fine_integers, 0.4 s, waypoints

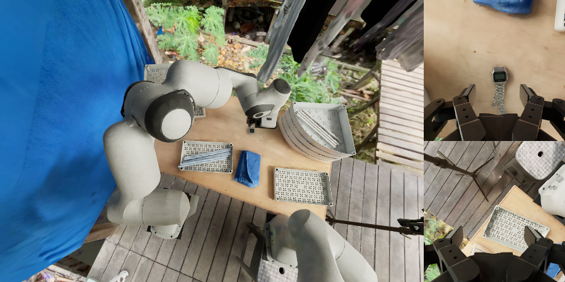R 143 -526 362, 0 -1 -100, -51 86 -1, 85. L 484 -68 97, -1 3 -100, -14 99 3, 62. Camera 60 87 922, 33 7 -94, 21 -98 0
14276,-52555,36151,-8260,30292,-97,8478,48418,-6816,9709,2126,-31276,-408,6176

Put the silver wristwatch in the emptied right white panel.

14257,-52522,36140,-8424,30235,-23,8478,48132,-5820,5413,1692,-31304,-36,6180
